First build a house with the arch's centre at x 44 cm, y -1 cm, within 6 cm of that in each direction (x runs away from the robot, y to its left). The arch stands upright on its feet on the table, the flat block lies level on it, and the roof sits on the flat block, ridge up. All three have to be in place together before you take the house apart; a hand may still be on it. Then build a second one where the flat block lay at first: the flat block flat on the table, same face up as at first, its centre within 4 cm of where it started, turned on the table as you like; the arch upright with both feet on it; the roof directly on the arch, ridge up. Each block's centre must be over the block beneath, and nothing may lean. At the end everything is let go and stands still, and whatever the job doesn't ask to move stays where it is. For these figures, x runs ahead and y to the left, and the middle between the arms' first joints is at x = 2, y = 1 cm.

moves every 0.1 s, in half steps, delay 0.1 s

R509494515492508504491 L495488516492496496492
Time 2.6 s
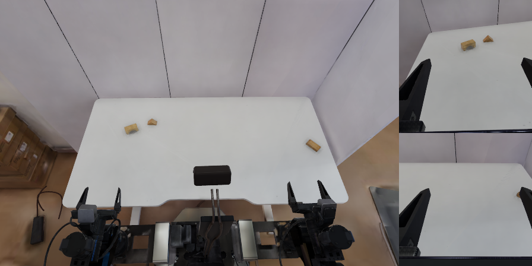C556 R589673319495498600600500505097 L425675313496503600599510503097

R518490531484514507491 L492476532486494491492
R527490550474520509495 L487472549479492489495
R531492560469522510500 L487470559477492487500
R533496566469522510500 L488474567479492489500
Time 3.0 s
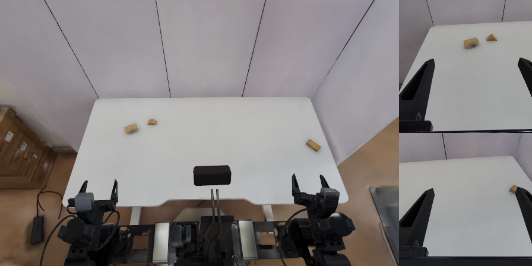C556 R592671323504505600600503496089 L423672318492510599600506507090

R535500566471522510500 L490478572480492491500
R537506566473522511500 L494486576480494491500
R537508566475522511500 L500488576480496491500
R537514566477520509500 L496494578482492493500
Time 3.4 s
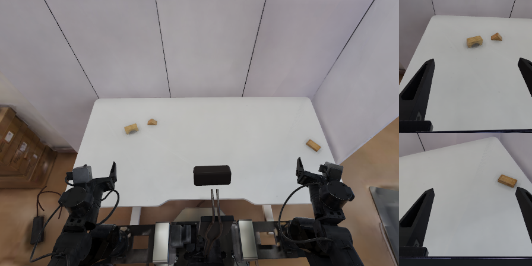C556 R600669337520525595597509478089 L420667333487525596599499514090

R535518566478518507500 L496498578484492495500
R539524564480518507500 L500506578486494495500
R537526562482516507500 L498508576486494493500
R539530560482518507500 L500514576486496493500
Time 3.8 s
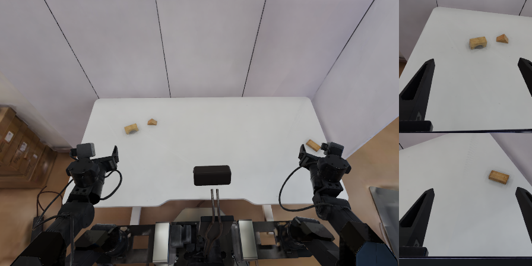C556 R607672350529537588593509465089 L419667347482534592598497520090

R539532558482518507500 L500514576488494495500
R537536556484516507500 L498520576488494497500
R539540554484516507500 L500524576488494497500
R539544552484514507500 L502528574488494495500
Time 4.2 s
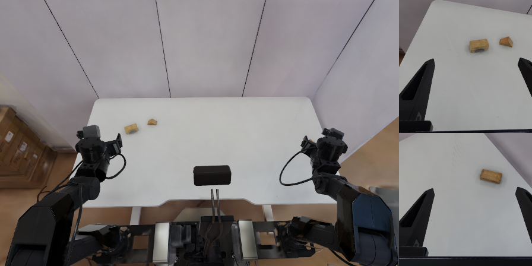C556 R614677360537548580588509453089 L418670361479542588597496525090

R539546552486514505500 L504530572490494495500
R539548548486516505500 L504534570490494497500
R538552544486514505500 L504538568490496497500
R538554542486514505500 L504540568490496497500
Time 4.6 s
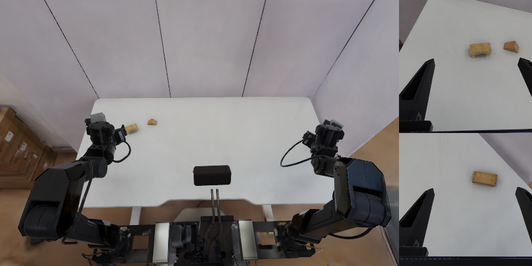C556 R622685370543555571583507444089 L417676374476549584595496530090

R540558540486514505500 L504542566492494498500
R538558538488514505500 L505546564492494500500
R538560534488514505500 L507550562490496499500
R536562532488512503500 L507550560490496497500
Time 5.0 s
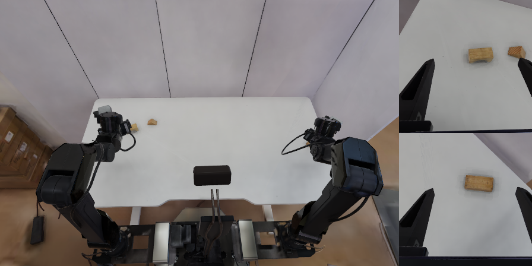C556 R629695378548562562577505436089 L417684386473554580594497534090

R536564530488512503500 L507552558492496498500
R537566528488512505500 L507556556492496500500
R537566526488512505500 L507558554492496500500
R531560520490512503500 L507558552492496500500
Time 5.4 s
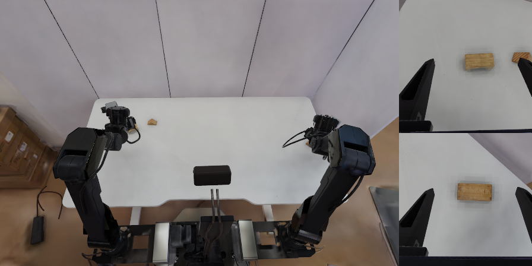C556 R636706384551567554571502430089 L417694397470558576592498538090

R523550513492508504500 L508558546492496500500
R512532507494504502500 L508540530
R506514502 L507534524496498500500
R500506500 L507530524498498498500
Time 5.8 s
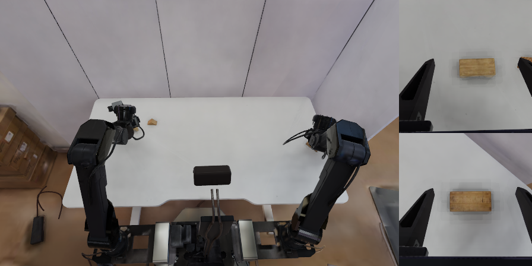C556 R640713386553570548568499427089 L417703404468562572591499541090

L507530524498498498500
R498504498 L507530518496498500500
R498504498 L507516514
R500504498 L507512512
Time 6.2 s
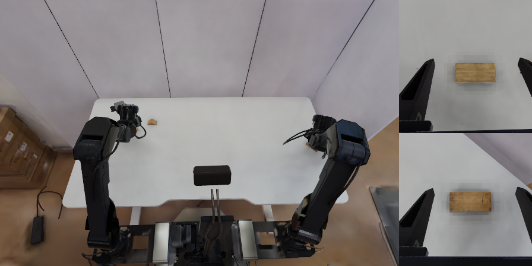C556 R640713386553570548568499426089 L418708407467563570590500543090

L505512510
L505514510498500500500
L505514510
L505512512
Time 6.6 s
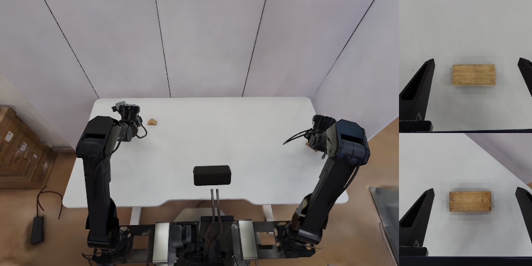C556 R640713386553570548568499426089 L418710409467563570590500543090

L505514510498498500500
L506510506
L508502504
L506500502
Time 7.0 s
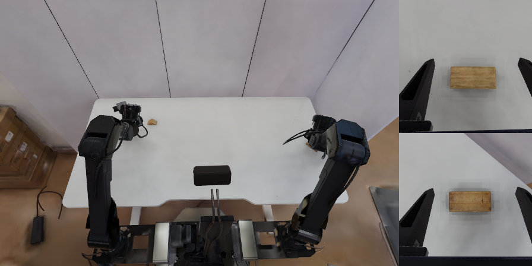C556 R640713386553570548568499426089 L418713410466564569590501544090

L506498502
L506500502
L506500502
L504500502
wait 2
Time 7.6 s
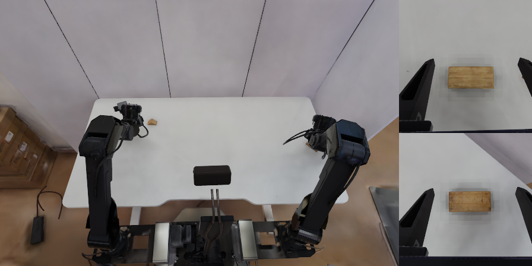C556 R640713386553570548568499426089 L418712410466564569590501544090

hold
R494516502 L500514494500502500500
R488532501 L499528486
R488550499 L499548484498504500500
R488560497 L499558488
R494552498 L498550492
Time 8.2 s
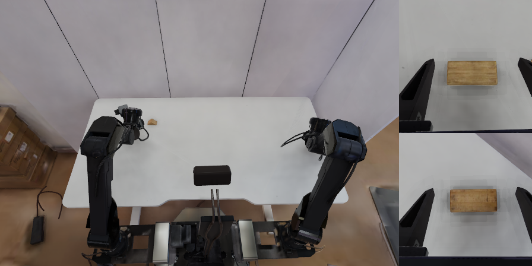C556 R639719387553570548567500426089 L419717409467563570590500543090

R494540498 L498540494
R496524500 L498524498
R496516500 L498518498
R498510500500500500460 L498512498500502500460
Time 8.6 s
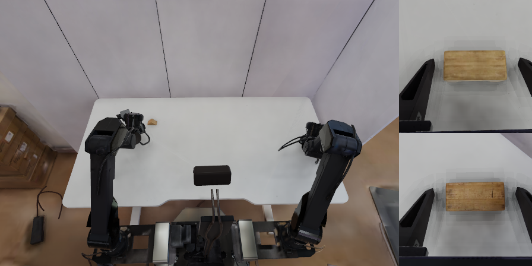C556 R639726386553570548567499426089 L419724408467564570591500543090

R498506500500500500460 L498508498500502500460
R498502500500500500460 L498504498500500500460
R498500500500500500460 L496502498498500500460
R498500500500498500460 L496502498498500500460
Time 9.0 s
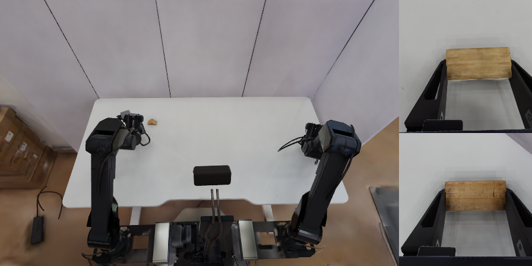C556 R639727386553570548567500426060 L419725408468564570591500542060

R498500500502498500460 L496502500500500500460
R498482500 L498484498
R496462500 L500464498
R484454503 L514456497
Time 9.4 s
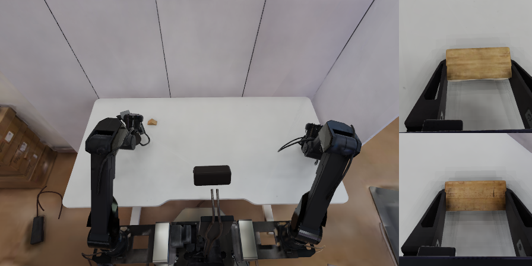C556 R639727385553571547567499426060 L418725408468565569591501542060

R474454509 L526452499
R477472509 L524470501
R492486506 L514486501
R500494504 L504494502
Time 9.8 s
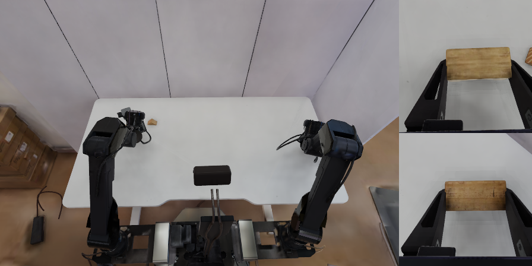C556 R635721385552571548568500427060 L421719407468564569591500542060

R502494504 L502494502
R502494504 L500494500
R502494504 L500494502
R502496502 L502496502
L502496500
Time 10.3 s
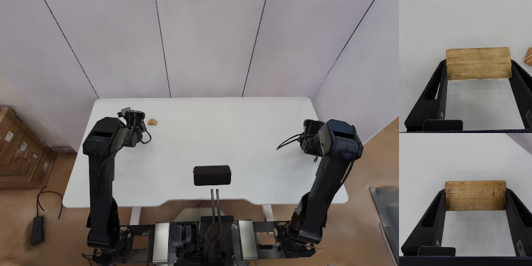C556 R635720386552571548568500427060 L421719407468564569591500542060

L500498500
hold
hold
hold
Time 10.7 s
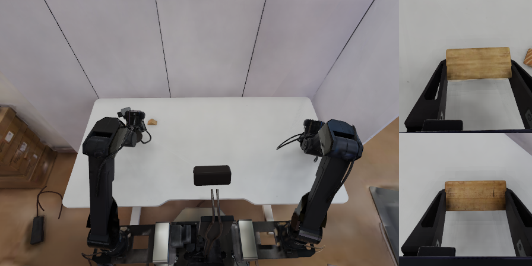C556 R635720386552570548568500427060 L421718407468564570591500542060

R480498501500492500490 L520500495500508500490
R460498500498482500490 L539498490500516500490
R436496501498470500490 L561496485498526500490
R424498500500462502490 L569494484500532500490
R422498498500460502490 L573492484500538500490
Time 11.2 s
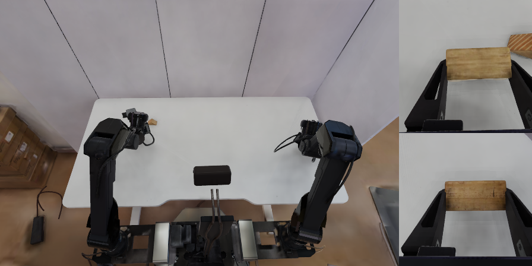C556 R628719387546570555577500436055 L429718405476564573595500531060

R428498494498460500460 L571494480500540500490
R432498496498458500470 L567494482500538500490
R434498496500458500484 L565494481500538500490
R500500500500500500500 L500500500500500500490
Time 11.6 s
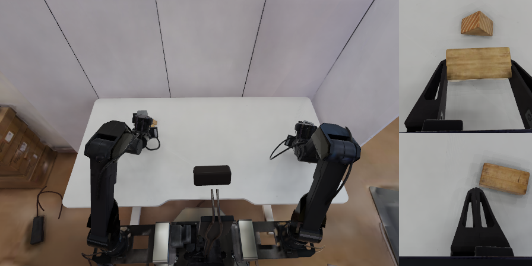C556 R614718387528570566592499461002 L443717402497565576600500504060

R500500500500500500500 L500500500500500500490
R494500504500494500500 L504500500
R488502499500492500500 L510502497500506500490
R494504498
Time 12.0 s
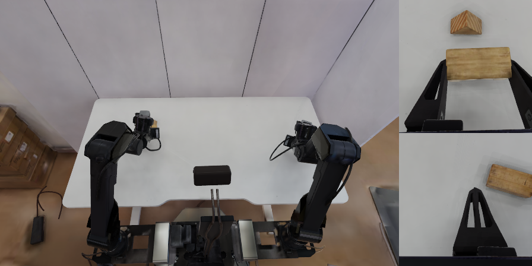C556 R613717388527569567593499463000 L445716402499565576600500501060

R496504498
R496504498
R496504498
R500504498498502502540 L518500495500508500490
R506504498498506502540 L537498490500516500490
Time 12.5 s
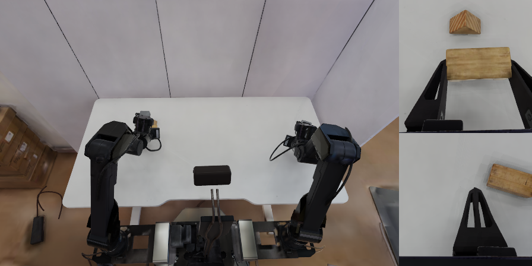C556 R613717387526569567593499464005 L445716402500564577600500500060

R516502501500510500540 L557496485500528500490
R522500503500512500540 L567492484500534500490
R528502503500516500540 L567490484500538500490
R532504504500518500531 L565490483500538500490
